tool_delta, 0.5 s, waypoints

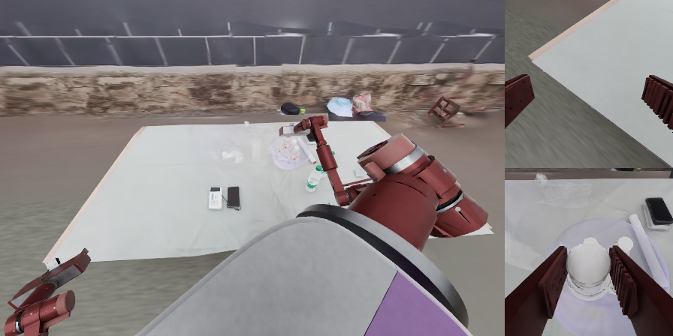R 239 639 875, -4 71 70, 100 0 7, 33. L -728 737 167, -52 60 61, 76 1 65, 92. Base. Head -40 48. Camera 927, 0 74 67, 100 0 0

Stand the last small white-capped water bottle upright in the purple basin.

R427499568500499500467 L500500500 B500500500 E500499
